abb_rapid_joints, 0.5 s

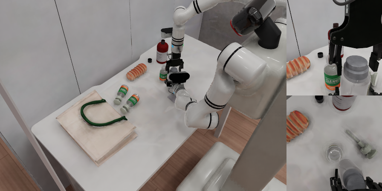R joints 103 103 -20 35 152 -59 -111, 388 -50 112, 0 0 -100, -58 -82 0, 57. L joints -10 -127 130 56 2 9 -12, 383 -44 45, 67 -61 -43, -68 -74 0, 62. Camera -168 789 974, 47 -50 -73, -73 -68 0
T_ROB_R: MoveAbsJ [103.3,102.7,-19.9,34.8,151.9,-59.0,-110.5], vmax, fine, tool0;
T_ROB_R: g_MoveTo 57.2;
T_ROB_L: MoveAbsJ [-10.2,-127.3,129.6,56.1,2.2,9.1,-12.3], vmax, fine, tool0;
T_ROB_L: g_MoveTo 61.6;

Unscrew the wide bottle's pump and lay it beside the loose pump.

T_ROB_R: MoveAbsJ [103.1,102.9,-19.9,34.1,151.8,-59.1,-111.0], vmax, fine, tool0;
T_ROB_R: g_MoveTo 39.6;
T_ROB_L: MoveAbsJ [-10.4,-127.2,129.7,55.6,2.1,10.1,-12.4], vmax, fine, tool0;
T_ROB_L: g_MoveTo 44.5;
